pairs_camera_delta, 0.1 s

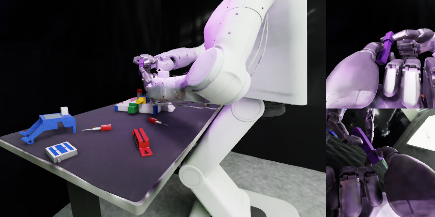R -110 -232 849, -11 42 -90, 99 -5 -15, 19, tips -37 -82 196, -34 -107 196, -18 -75 99, 1 -78 90, 19 -87 80. L -105 -195 838, -35 -89 29, 12 27 96, 24, tips -43 80 196, -41 111 196, -17 75 101, 3 76 93, 21 82 84. Camera 243, 0 -97 -26

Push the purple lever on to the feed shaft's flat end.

R: position x=+0 y=+0 z=+0 grip=-15 thumb thumb_x=+0 thumb_y=+1 thumb_z=+0 index index_x=+0 index_y=+0 index_z=+0 | L: position x=-4 y=+0 z=+1 rotation rx=+0.1 ry=+0.1 rz=-0.1 grip=+2 thumb thumb_x=+0 thumb_y=+1 thumb_z=+0 index index_x=+0 index_y=-1 index_z=+0 ring ring_x=+0 ring_y=+0 ring_z=+0
